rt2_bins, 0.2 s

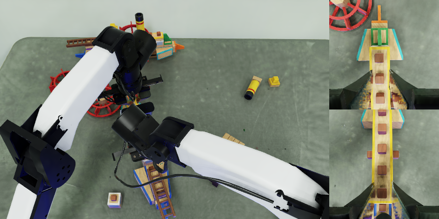R 312 38 128, 47 16 -87, 33 -94 0, 19. L 441 81 139, 20 4 -98, 32 -95 3, 20. Camera 5 -8 708, 58 0 -81, 1 -100 0

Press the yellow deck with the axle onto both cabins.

0 128 128 128 128 128 128 200 127 128 124 129 128 128 199
